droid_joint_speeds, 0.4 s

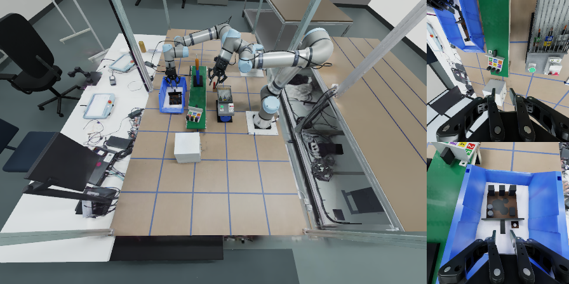R joints 104 -32 42 -103 -70 -82, 773 62 97, -5 34 -94, 99 13 0, 37. L joints -96 -73 -118 -58 116 87, 435 307 340, 37 40 -84, -92 7 -37, 38. Camera 461 1142 1032, -4 -49 -87, -100 0 5

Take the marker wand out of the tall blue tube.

[-0.02, -0.05, -0.05, 0.11, 0.00, -0.02, 0.59, -0.03, 0.02, -0.04, 0.10, 0.01, 0.19, 0.57]
